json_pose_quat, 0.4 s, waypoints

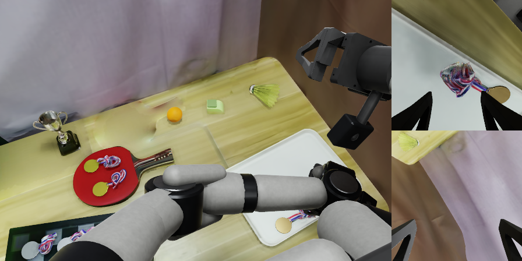R 277 -256 449, 79 3 -61, 30 85 43, 89. L 177 -299 57, 0 -1 -100, -64 77 -1, 53. Camera 19 72 825, 50 -22 -84, -40 -92 0
{"right": {"position": [0.277, -0.256, 0.449], "rotation": [0.420, 0.239, 0.865, 0.135], "gripper": 0.089}, "left": {"position": [0.177, -0.299, 0.057], "rotation": [0.000, 0.339, -0.941, 0.004], "gripper": 0.053}}

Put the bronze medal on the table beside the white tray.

{"left": {"position": [0.184, -0.297, 0.018], "rotation": [0.004, 0.351, -0.936, 0.002], "gripper": 0.049}}
